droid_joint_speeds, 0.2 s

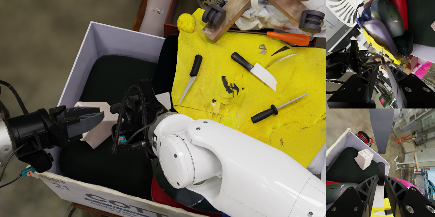R joints 0 -66 -15 -94 25 25 18, 510 121 470, 47 60 -65, 66 25 71, 15. L joints -32 -85 116 -109 -17 29 85, 468 179 490, 61 -73 -31, 46 64 -61, 29. Camera 174 -26 1258, 40 10 -91, 25 -97 0

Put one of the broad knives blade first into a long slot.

[0.00, 0.00, 0.00, 0.00, 0.00, 0.00, 0.00, 1.00, 0.18, 0.01, -0.17, 0.33, -0.03, -0.30, -0.07, 0.69]
